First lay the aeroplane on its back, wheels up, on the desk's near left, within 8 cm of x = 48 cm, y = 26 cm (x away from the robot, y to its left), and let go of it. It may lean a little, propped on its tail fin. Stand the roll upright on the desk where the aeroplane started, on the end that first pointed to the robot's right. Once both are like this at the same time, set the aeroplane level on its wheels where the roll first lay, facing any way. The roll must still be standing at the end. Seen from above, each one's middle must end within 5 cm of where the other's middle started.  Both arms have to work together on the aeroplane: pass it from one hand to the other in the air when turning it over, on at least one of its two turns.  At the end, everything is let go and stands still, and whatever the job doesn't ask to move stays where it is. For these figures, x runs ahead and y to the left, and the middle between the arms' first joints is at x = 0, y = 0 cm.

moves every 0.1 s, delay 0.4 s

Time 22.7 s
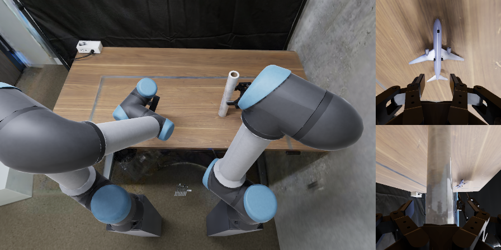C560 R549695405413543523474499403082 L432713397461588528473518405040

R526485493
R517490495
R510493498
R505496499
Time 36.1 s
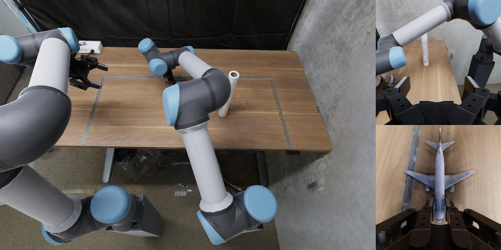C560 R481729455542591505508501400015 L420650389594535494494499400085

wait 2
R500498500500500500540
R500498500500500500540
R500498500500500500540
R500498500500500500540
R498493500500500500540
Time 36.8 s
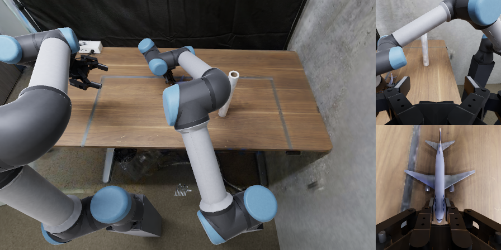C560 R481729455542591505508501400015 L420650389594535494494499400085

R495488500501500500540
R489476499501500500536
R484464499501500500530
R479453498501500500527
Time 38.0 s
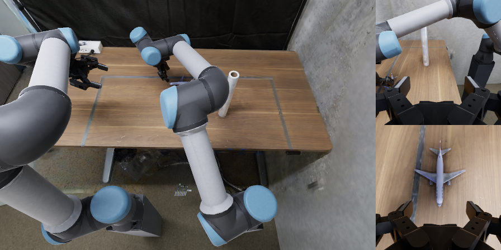C560 R474715455542591504508501400085 L420650389594535494494499400085

R498496500
R499498500
hold
hold
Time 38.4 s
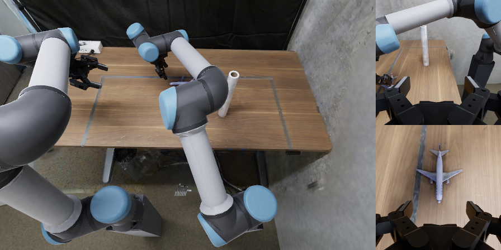C560 R472709455542591504508501400085 L420650389594535494494499400085

hold
hold
hold
hold
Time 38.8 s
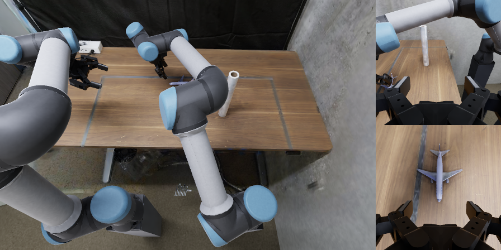C560 R472708454542591505508501400085 L420650389594535494494499400085

hold
hold
hold
hold
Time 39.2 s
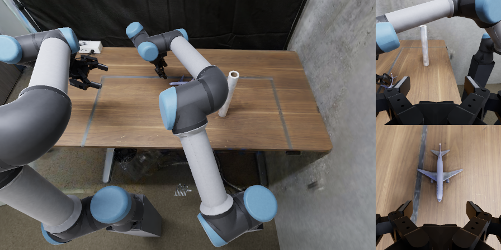C560 R471708455542591505508502400085 L420650389594535494494499400085

hold
hold
hold
hold
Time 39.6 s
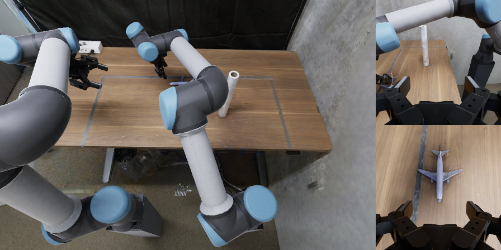C560 R471709454542591505508502400085 L420650389594535494494499400085

hold
hold
hold
hold
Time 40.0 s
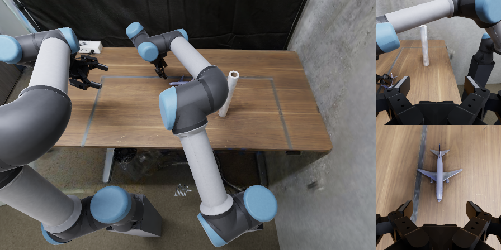C560 R471709454542591505508501400085 L420650389594535494494499400085

done
